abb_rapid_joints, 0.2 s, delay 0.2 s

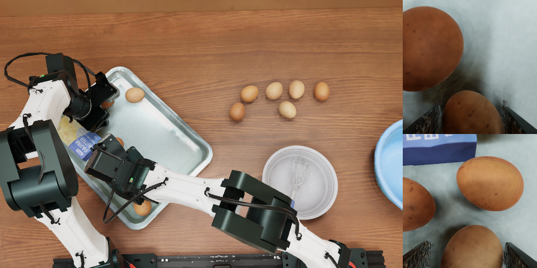R joints 67 133 98 -23 14 22, 257 246 29, 42 36 -83, 66 -75 1, 55. L joints 13 118 80 -47 8 56, 392 316 26, 12 -13 -98, -69 -73 1, 50. Camera 27 33 898, 34 0 -94, -3 -100 -1
T_ROB_R: MoveAbsJ [67.3,133.4,97.6,-23.5,14.2,21.7], vmax, fine, tool0;
T_ROB_R: g_MoveTo 54.8;
T_ROB_L: MoveAbsJ [13.1,118.0,80.1,-46.9,8.5,56.3], vmax, fine, tool0;
T_ROB_L: g_MoveTo 49.9;

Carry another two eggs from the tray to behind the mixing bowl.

T_ROB_R: MoveAbsJ [67.0,133.3,96.7,-23.2,13.9,21.6], vmax, fine, tool0;
T_ROB_R: g_MoveTo 43.9;
T_ROB_L: MoveAbsJ [13.1,118.0,80.1,-46.8,8.5,56.3], vmax, fine, tool0;
T_ROB_L: g_MoveTo 39.2;
